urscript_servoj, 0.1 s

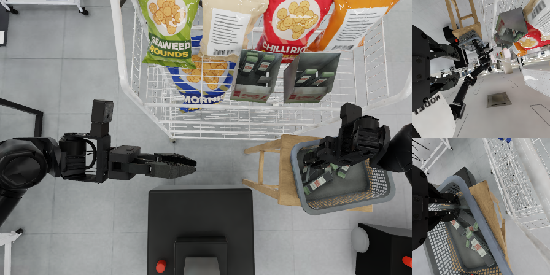R joints -26 -50 40 -66 -136 65 -67, 287 -358 -75, -26 10 -96, -37 -93 0, 9. L joints -18 49 -35 -99 94 57 -43, 293 23 194, -10 -100 1, -27 4 96, 43. Camera 300 6 697, 11 -3 -99, -2 -100 3
servoj([-0.4483, -0.8664, 0.6906, -1.1524, -2.3729, 1.1288, -1.1778]) # right
rq_move(229) # right
servoj([-0.3167, 0.8627, -0.6168, -1.7255, 1.6417, 0.9969, -0.7505]) # left
rq_move(139) # left

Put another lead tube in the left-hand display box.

servoj([-0.3384, -1.0097, 0.6262, -1.4473, -2.4727, 1.0347, -1.2586]) # right
rq_move(255) # right
servoj([-0.3188, 0.8558, -0.6154, -1.7354, 1.6482, 0.9923, -0.7004]) # left
rq_move(137) # left
